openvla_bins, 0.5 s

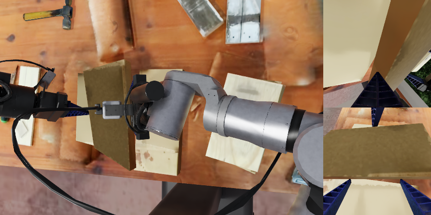R -85 3 756, -44 5 90, -6 -100 3, 103. L -223 14 798, 80 11 59, 58 -38 -72, 0. Camera 804, -30 -1 -95

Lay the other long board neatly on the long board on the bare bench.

151 131 121 130 128 135 254 150 129 121 128 134 133 0
